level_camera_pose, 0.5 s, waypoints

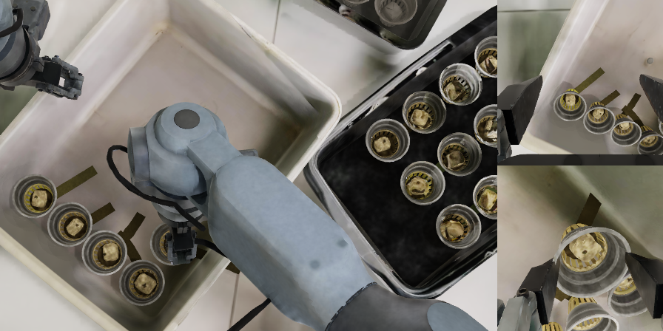R -102 1129 102, -13 96 -26, 16 -24 -96, 54. L -254 973 276, 0 100 4, 99 0 -15, 77. Camera 1189, 0 98 18, 100 0 0
R474782275487596474516476404054 L436743319500600504599500485077

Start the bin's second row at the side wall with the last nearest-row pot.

R474784275487596474516476404066 L436743319500600504599500485076
